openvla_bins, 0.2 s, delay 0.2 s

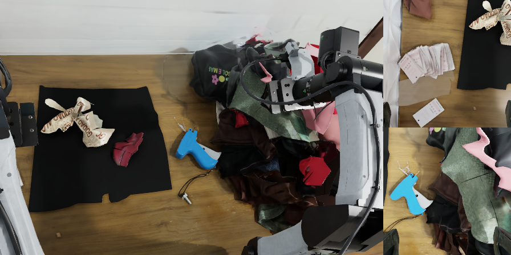R 201 -66 830, -34 7 94, 93 -14 34, 83. L -330 7 594, -37 9 92, 92 -10 38, 98. Camera 872, 27 -56 -78

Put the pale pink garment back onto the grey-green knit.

128 128 128 128 128 128 217 128 128 128 128 128 128 255
